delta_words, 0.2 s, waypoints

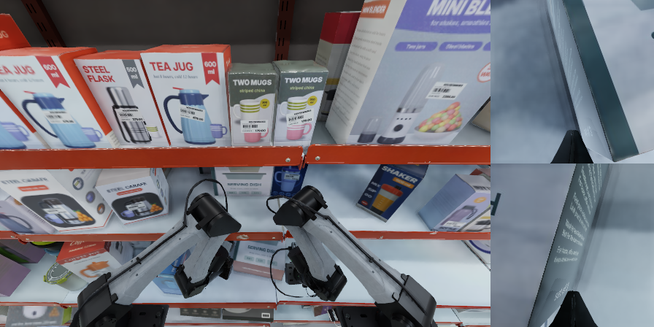R 170 786 283, -24 85 48, 97 21 11, 0. L -77 779 323, 34 71 61, 90 -7 -42, 0. Camera 883, 0 64 77, 100 1 0

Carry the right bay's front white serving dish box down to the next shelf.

R down 7 near 1 tipnear 1 cw 5 tipleft 3 L right 4 down 10 near 2 tipnear 3 ccw 2 tipright 4
